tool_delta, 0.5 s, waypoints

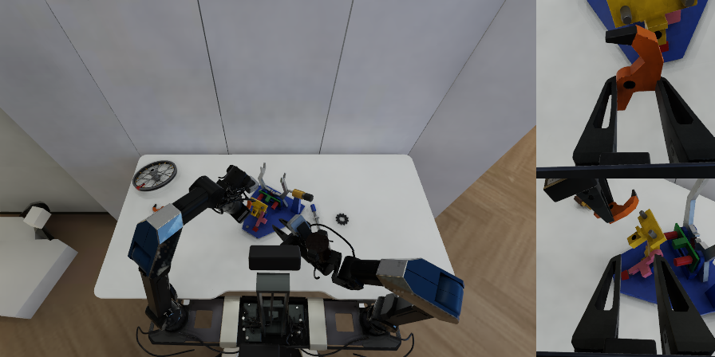R 26 758 356, -65 26 72, 74 0 67, 27. L -97 809 434, 21 93 30, 69 7 -72, 32. Camera 951, -1 82 57, 100 1 0

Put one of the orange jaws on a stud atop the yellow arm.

R500500500500500500501 L532534502502507486468
